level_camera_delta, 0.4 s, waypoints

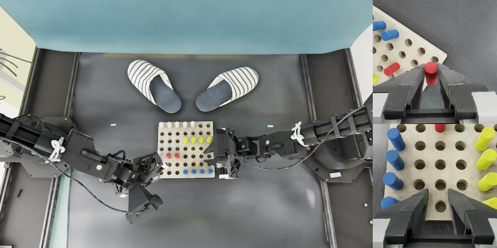R 59 754 127, -71 70 -1, -1 0 100, 21. L -102 691 56, 35 94 -2, -81 30 -50, 11. Camera 783, -1 95 30, 100 1 0

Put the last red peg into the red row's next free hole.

R502503503500501498501 L544496517454451471489
